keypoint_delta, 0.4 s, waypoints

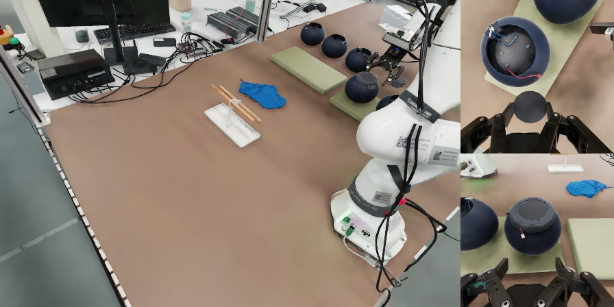R 702 668 1045, -49 77 -41, -64 0 77, 88. L 834 633 848, 0 100 0, 31 0 95, 63. Camera 764, 7 76 65, 100 -9 0

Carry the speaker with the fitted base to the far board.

R500500500498500504503500497 L508573500496500487503500515
